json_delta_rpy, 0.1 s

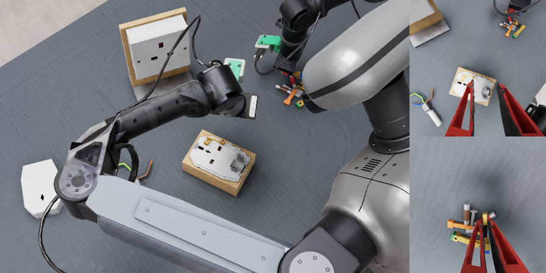R 414 -243 49, 3 -7 -100, 38 -92 8, 7. L 358 24 213, 19 -39 -90, -81 -59 8, 30. Camera -28 461 1132, 36 -33 -87, -68 -73 0

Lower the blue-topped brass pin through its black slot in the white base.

{"right": {"grip": 0.00}, "left": {"position": {"x": 7.0, "y": -7.5, "z": 3.4}, "rotation": {"roll": -0.4, "pitch": -1.6, "yaw": -1.5}}}
